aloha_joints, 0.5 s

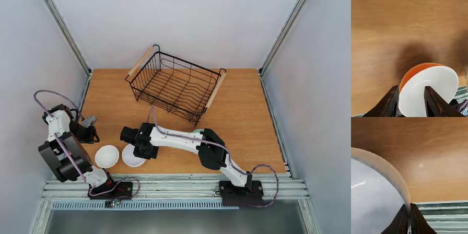R joints 73 129 114 -69 -2 82, 136 139 83, -2 12 -99, -17 -98 -11, 4. L joints 34 87 63 -75 15 35, 206 387 108, 1 -31 -95, -1 -95 31, 28. Camera -162 6 962, 50 -1 -86, -1 -100 0
[0.587, 1.523, 1.094, -1.307, 0.269, 0.606, 0.30, 1.266, 2.250, 1.996, -1.210, -0.042, 1.427, 0.04]

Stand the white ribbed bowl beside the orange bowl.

[0.587, 1.523, 1.094, -1.307, 0.269, 0.606, 0.30, 1.267, 2.253, 1.937, -1.151, -0.012, 1.450, 0.00]
